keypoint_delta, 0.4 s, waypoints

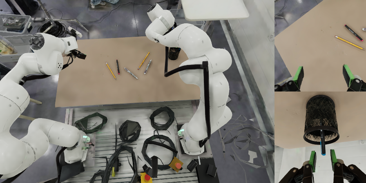R 288 916 779, 61 79 -11, 16 2 99, 30. L -360 796 609, 14 86 49, 87 13 -48, 80. Camera 1057, 0 92 40, 100 0 0

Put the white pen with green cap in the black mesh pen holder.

R505360503462522499431539506 L500500500
